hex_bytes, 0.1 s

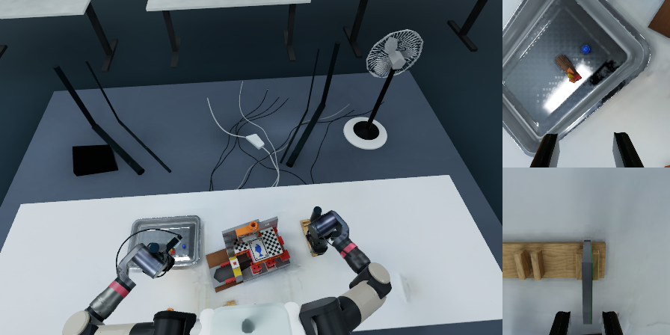R 274 1333 490, 0 100 0, 23 0 -97, 25. L -390 1257 414, -3 94 35, 76 25 -61, 46. Camera 1426, -1 82 57, 100 2 0

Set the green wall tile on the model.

8027FC83280080080078D8008008008008008000A1
